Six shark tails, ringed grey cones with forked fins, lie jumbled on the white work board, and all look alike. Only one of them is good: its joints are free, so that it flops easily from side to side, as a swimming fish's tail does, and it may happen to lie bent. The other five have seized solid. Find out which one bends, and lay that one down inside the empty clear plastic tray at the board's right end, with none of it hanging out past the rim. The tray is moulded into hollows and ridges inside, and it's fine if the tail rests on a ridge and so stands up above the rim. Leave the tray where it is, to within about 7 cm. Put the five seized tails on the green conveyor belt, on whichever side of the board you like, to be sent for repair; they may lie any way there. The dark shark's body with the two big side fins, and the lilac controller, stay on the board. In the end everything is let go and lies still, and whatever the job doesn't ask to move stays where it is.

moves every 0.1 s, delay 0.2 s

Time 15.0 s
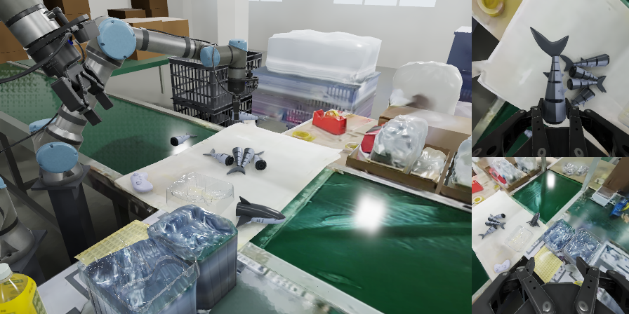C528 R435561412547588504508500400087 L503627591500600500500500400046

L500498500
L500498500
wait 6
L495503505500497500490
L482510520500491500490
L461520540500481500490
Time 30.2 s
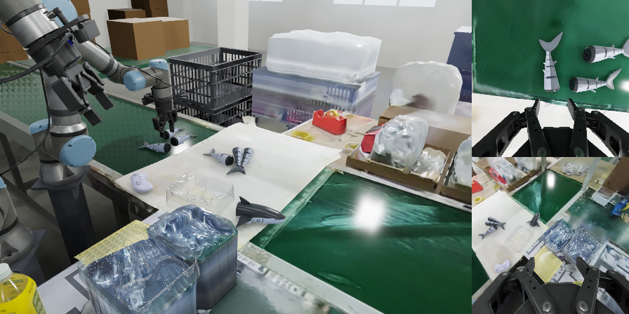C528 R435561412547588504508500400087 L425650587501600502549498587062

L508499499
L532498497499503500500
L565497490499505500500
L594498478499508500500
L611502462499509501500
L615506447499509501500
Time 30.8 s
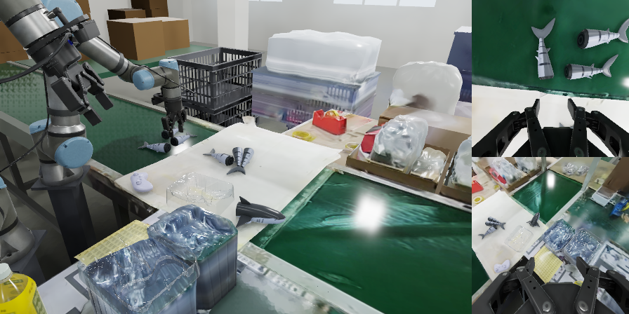C528 R435561412547588504508500400087 L444649583501600501553499585062

L605511437499508501500
L583511439500507500500
L554509456500505500500
L524504479
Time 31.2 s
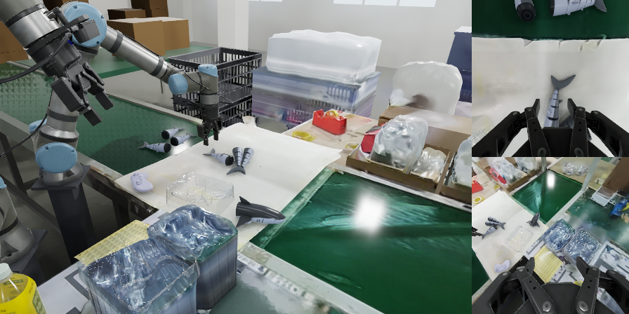C528 R435561412547588504508500400087 L483652562500600500562500578062

L506501495
hold
hold
hold
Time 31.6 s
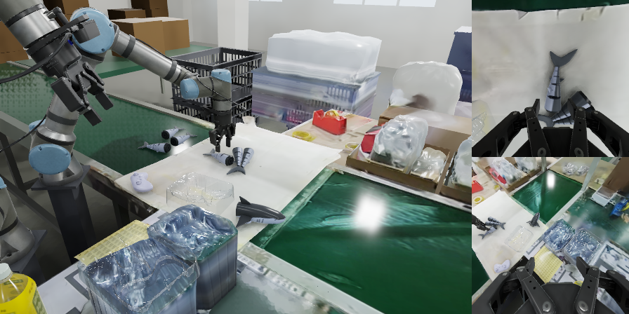C528 R435561412547588504508500400087 L489653557500600500564500577062

L500505500
L500511500
L500515500
L500516500
L499516500
L499517500
L499516500
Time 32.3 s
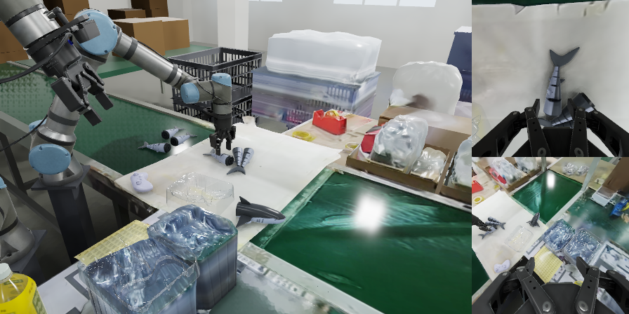C528 R435561412547588504508500400087 L489659557500600500564500577062

L500516500
L499514500
L499513500
L499508499500500500460
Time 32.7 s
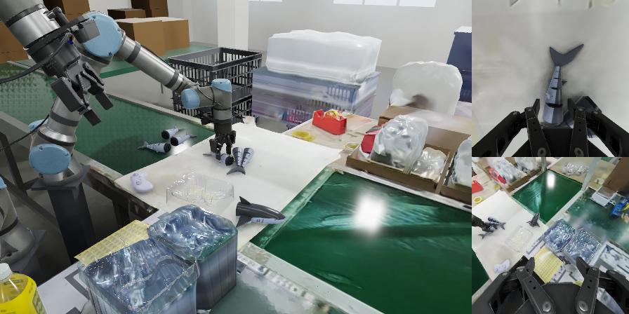C528 R435561412547588504508500400087 L489664557500600500564500577062

L499505500500500500460
L499502500500500500460
L500502500500500501465
L499502500500500501469
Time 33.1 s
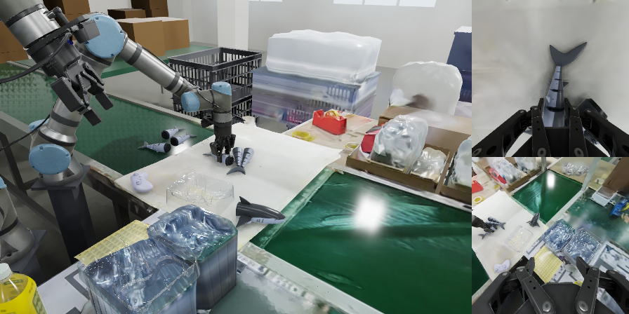C528 R435561412547588504508500400087 L489666557500600500564499577042

L499502500500500501469
L499500499499500500469
L499498499
L499495499
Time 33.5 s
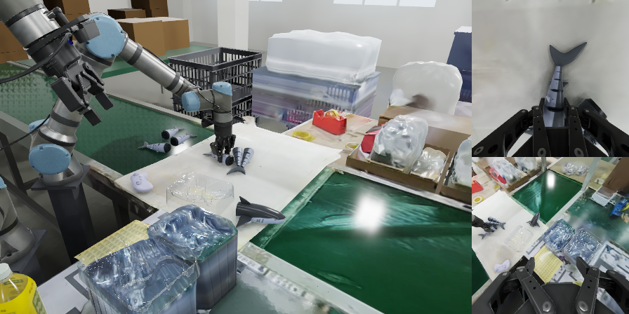C528 R435561412547588504508500400087 L489666557500600500564500577042

L499493500
L500483500
L500475500
L501457501
